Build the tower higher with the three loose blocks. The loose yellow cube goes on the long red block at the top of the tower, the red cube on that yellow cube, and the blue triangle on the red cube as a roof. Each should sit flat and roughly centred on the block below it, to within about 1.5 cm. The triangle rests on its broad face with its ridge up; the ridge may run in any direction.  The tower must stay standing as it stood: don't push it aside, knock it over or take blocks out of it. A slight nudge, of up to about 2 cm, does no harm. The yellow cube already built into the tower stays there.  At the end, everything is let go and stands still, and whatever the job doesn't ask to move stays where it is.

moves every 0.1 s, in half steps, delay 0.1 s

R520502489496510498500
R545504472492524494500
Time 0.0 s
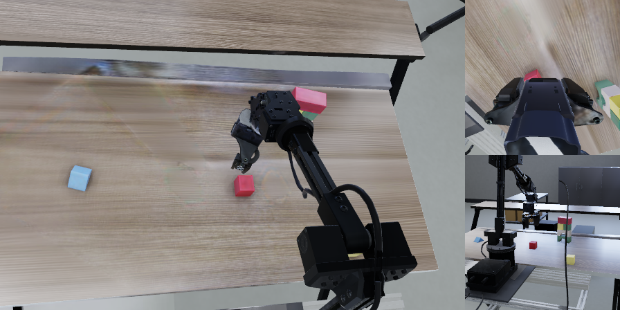C561 R552682335502600500465501406051

R559506465490530493500
R576506456488538493500
R555500469493528495500
R554502467492528494500
R564504458490534493500
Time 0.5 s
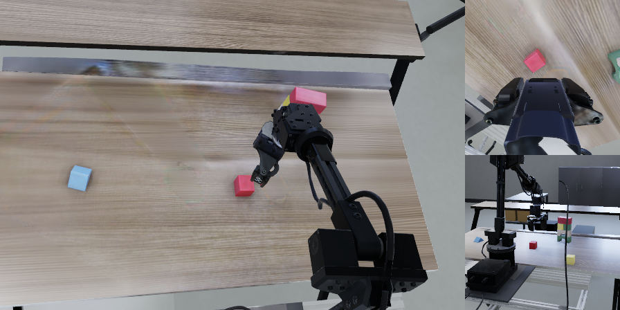C561 R562683329506600494449498414051

R551502468492526494500
R554502467492528494500
R562506457488534493500
R551504463489528495500
R551504463491530496500
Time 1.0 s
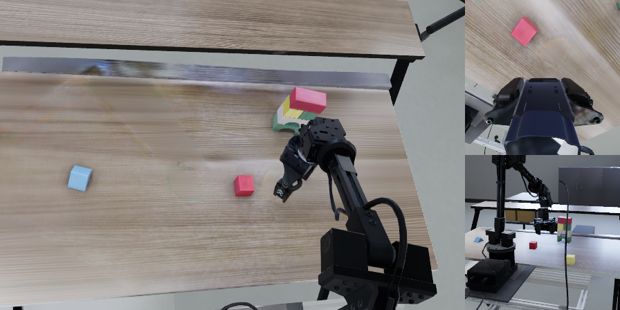C561 R573685324509599488433497426051

R562506457490534493500
R549504462492526494500
R550506461491530496500
R559508454487536494500
R546506463489528495500
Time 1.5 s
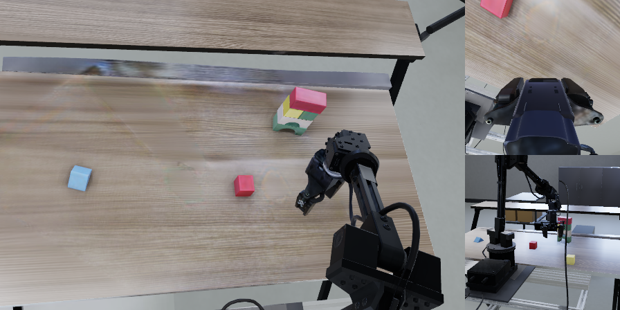C561 R586686317510598481419497442051

R548510460489528495500
R557514453487534494500
R545514461488528497500
R540514463488526497500
R543514462488528497500
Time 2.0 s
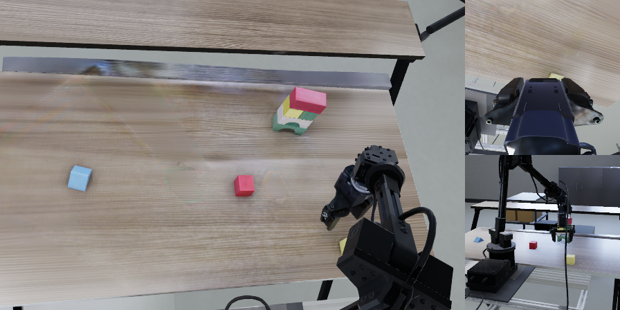C561 R597687311510596475409499459051

R542516464488528497500
R530510471492522499500
R523512477494518499500
R520512478494516498500
R520514478492516499500
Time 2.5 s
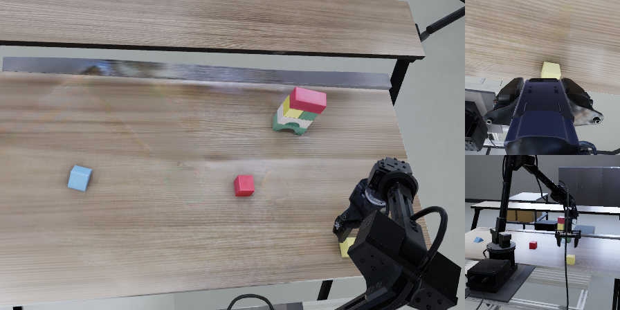C561 R604690306508595468404499472051

R518512484494514499500
R515512485494514498500
R516512483494514498500
R515510485494512498500
R515510485496512498500
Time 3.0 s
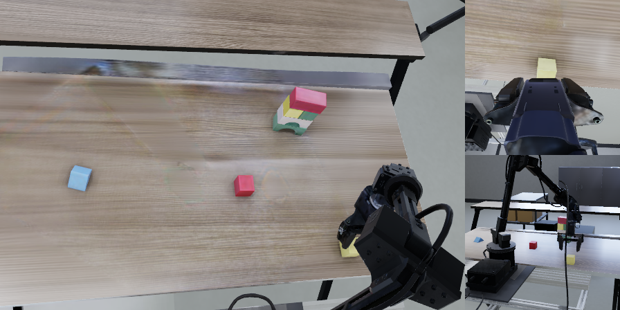C561 R607692303507593465402499479051

R509506489498510499500
R508504491498508499500
R507502494498506499500
R505504493
R504504491498506499500
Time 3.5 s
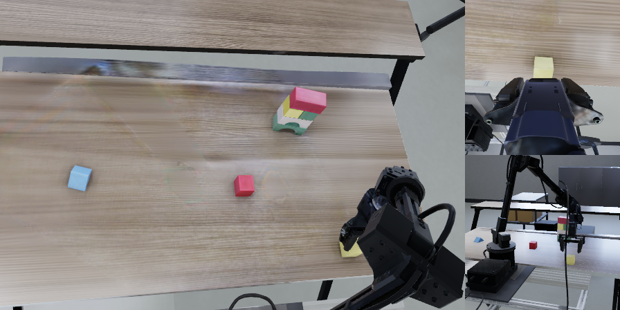C561 R608693303506593464402499482051

R505502493
R502502494
R502502496
hold
hold
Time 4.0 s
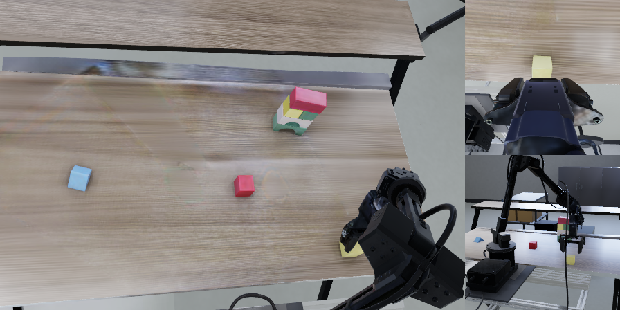C561 R608693302506593463401500484051

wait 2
R495512496
R492522494
R490524493
R491522492
R495520496
R496518498
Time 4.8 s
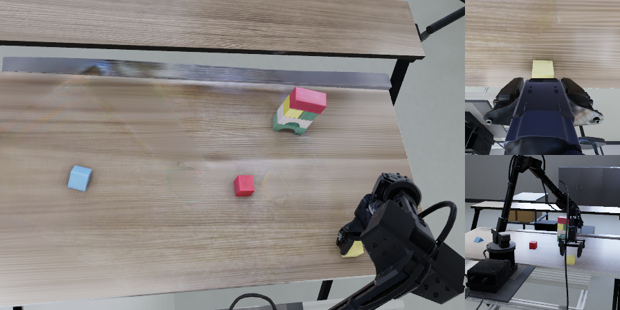C561 R608697302506593464401501485051

R494518498
R494518498
R496516498
R496510498497500501460
R496506498497500501460
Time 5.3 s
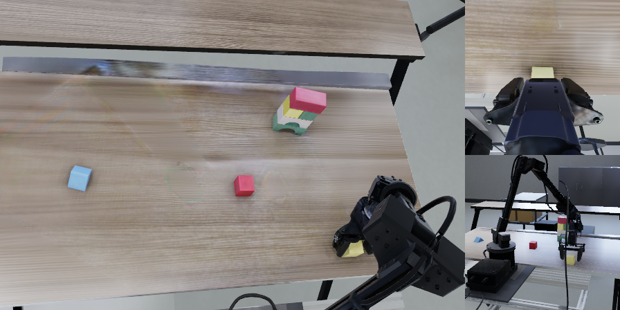C561 R608701302506593464401501485045

R496502498499498502463
R496502498499498502472
R496502498499498502472
R496502500500498500472
R496502498
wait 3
R496478505500496500490
R496456509500492500490
R486440533500480500490
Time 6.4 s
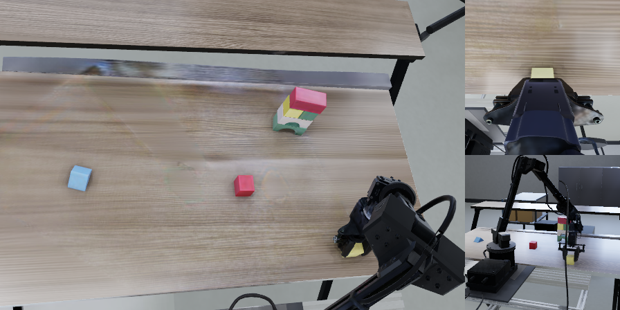C561 R608701301505593463401500485029

R479424563503466499490
R475424583505460498490
R471428588506460496490
R467432586505460498490
R466434588505460498490
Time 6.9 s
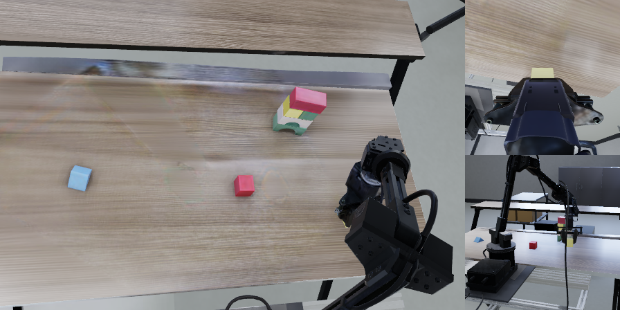C561 R603688312513592463407498462029

R466436588505460498490
R463440586503460499490
R466450579503464499490
R467460571500468500490
R474468556500474500490
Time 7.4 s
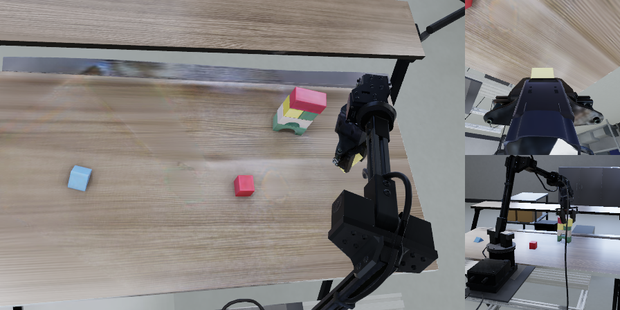C561 R596673332525593473425501434028

R473472558501476498490
R471470562498472499490
R473474558500474500490
R472480555500476500490
R474484554500476500490
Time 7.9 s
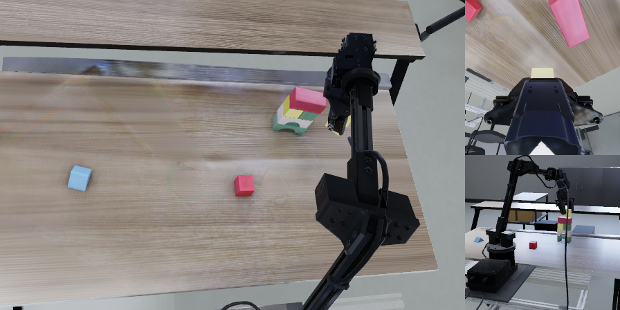C561 R590666348531593480443501418028

R476486551500480500490
R480488537498484499490
R484500528498486499490
R486508522500488500490
R488510517500490500490
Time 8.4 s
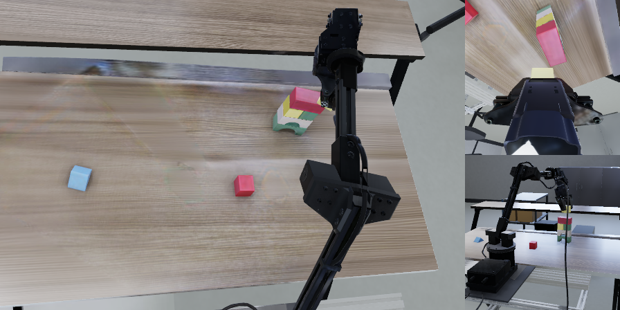C561 R586664357534593484455501410028

R491506516500490500490
R491504516503492499490
R490502518503492499490
R491500516503492499490
R491502516503492499490
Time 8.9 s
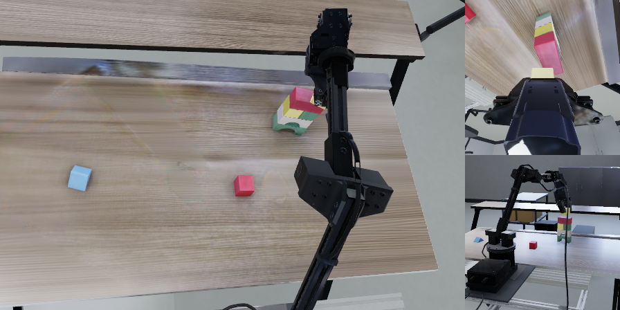C561 R584668360534593484461499408028

R494500513502494501490
R496494509
R496492505
R496492505
R497492503
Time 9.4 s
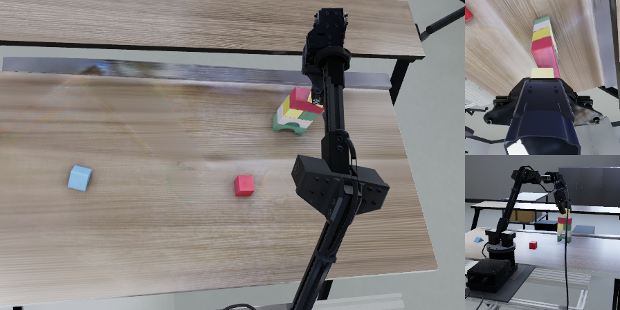C561 R584669361535593485464499407028

R496490505
R497494503
R497494503
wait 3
R499504497
R500510496
R499512493
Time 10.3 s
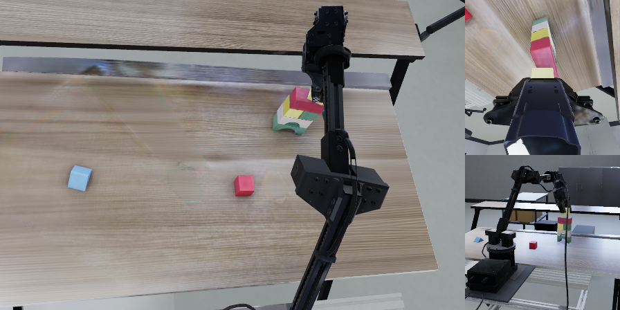C561 R584669362535593487465500406028

R497516492
R498508495
hold
hold
hold
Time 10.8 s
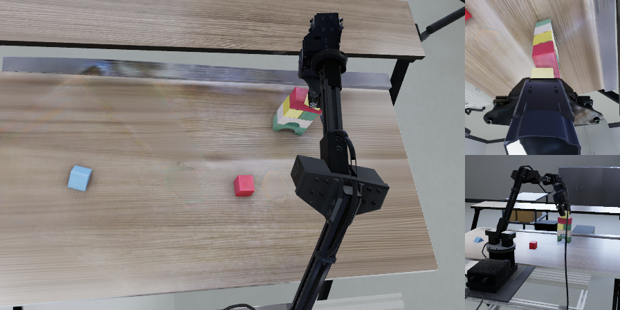C561 R583672361535593486466498406028

hold
hold
hold
hold
R500498500501500498515
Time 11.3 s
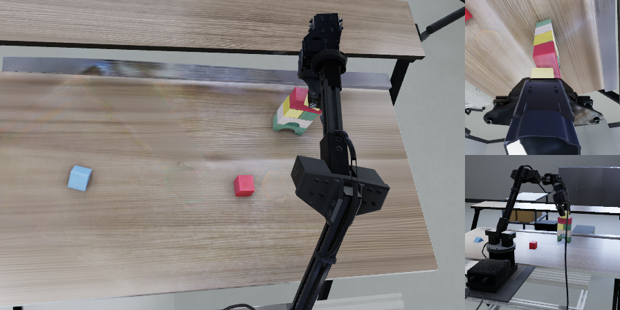C561 R583672361535593486466499406028

R500498500501500498515
R500498500502500501512
R500500500
hold
hold
